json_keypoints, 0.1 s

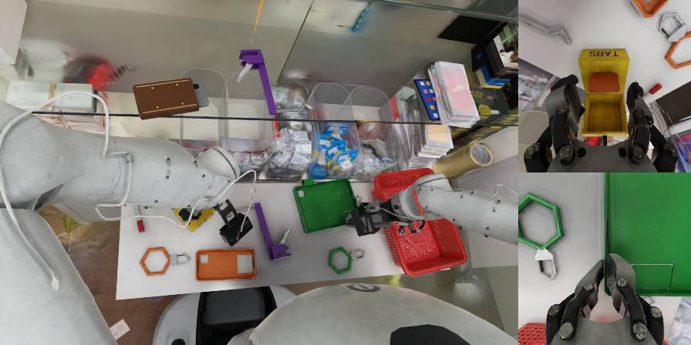R 296 -275 21, -8 49 -87, 99 16 0, 3. L 329 161 84, 0 1 -100, -65 76 1, 62. Camera 139 197 855, 34 -23 -91, -7 -97 22
{"right": {"points": [305.9, -334.3, 124.6, 284.8, -277.0, 20.6, 307.9, -273.1, 20.7]}, "left": {"points": [329.1, 160.8, 203.7, 302.6, 192.7, 83.9, 355.3, 130.2, 83.4]}}

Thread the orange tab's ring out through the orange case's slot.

{"right": {"points": [306.0, -334.2, 124.6, 286.5, -276.7, 20.7, 306.2, -273.4, 20.7]}, "left": {"points": [329.1, 161.0, 203.6, 304.1, 191.1, 83.9, 353.7, 132.3, 83.4]}}
